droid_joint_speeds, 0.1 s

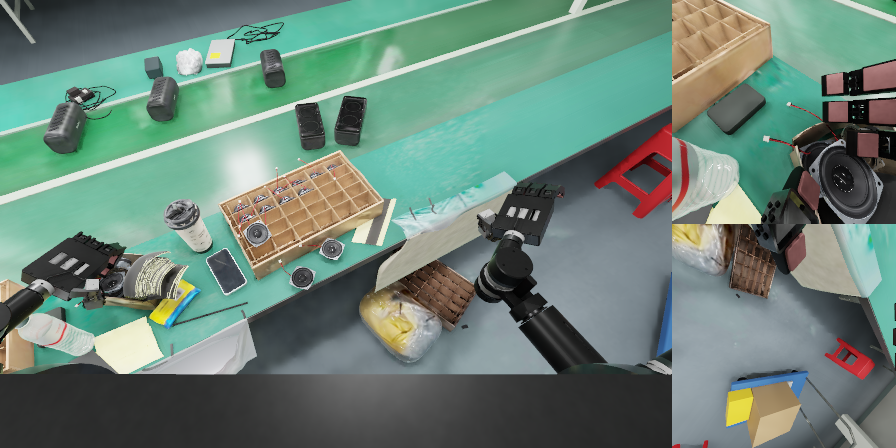R joints 122 -78 -127 -68 -64 63 66, 623 -508 121, 76 11 -64, 14 -99 0, 117, tips -37 84 167, 69 210 227, 66 238 202, 64 257 169. L joints 89 70 64 88 120 44 78, 460 663 83, 12 -50 -86, -75 -61 25, 52, tips -25 -98 157, 4 -141 153, -28 -168 136, -33 -189 112. Torso joints 16. Base. Camera 113 -2 906, 56 1 -83, 0 -100 -1

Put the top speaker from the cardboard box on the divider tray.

[0.00, 0.00, 0.00, 0.00, 0.00, 0.00, 0.00, 0.00, 0.000, 0.000, 0.000, 0.000, 0.000, 0.000, 0.000, 0.000, 0.000, 0.000, 0.000, 0.000, -0.01, 0.00, 0.00, -0.02, 0.01, 0.00, -0.01, 0.58, 0.000, 0.000, 0.000, 0.000, 0.000, 0.000, -0.014, -0.012, 0.011, 0.000, 0.000, 0.000, 0.000, 0.000, 0.000, 0.00]
